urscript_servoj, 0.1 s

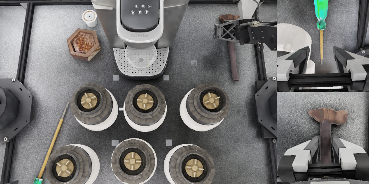R joints -49 0 57 -73 21 106, 284 -306 20, 53 1 -85, 4 -100 1, 20. L joints -69 1 30 12 76 32, -230 321 96, 34 -9 -94, 26 97 0, 45. Camera -163 -2 805, 27 2 -96, 0 -100 -2
servoj([-0.8520, 0.0048, 0.9892, -1.2670, 0.3645, 1.8451]) # right
rq_move(185) # right
servoj([-1.1970, 0.0154, 0.5258, 0.2054, 1.3192, 0.5549]) # left
rq_move(93) # left

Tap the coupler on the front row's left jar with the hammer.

servoj([-0.8337, -0.1644, 0.9521, -0.8766, 0.4745, 1.4431]) # right
rq_move(255) # right
servoj([-1.1945, -0.0470, 0.4581, 0.1997, 1.4437, 0.5787]) # left
rq_move(91) # left
